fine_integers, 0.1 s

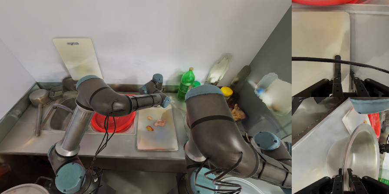R 258 -498 143, 50 51 -70, 50 49 72, 14. L 601 -106 18, 0 -1 -100, 100 3 0, 21. Camera -111 -42 928, 66 2 -75, 3 -100 1
25819,-49830,14251,10166,24499,10367,1410,60095,-10586,1847,21839,22528,-54,2117

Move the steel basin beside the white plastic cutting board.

25903,-49932,15753,10152,24517,10318,9,60099,-10562,1921,21846,22519,-54,0
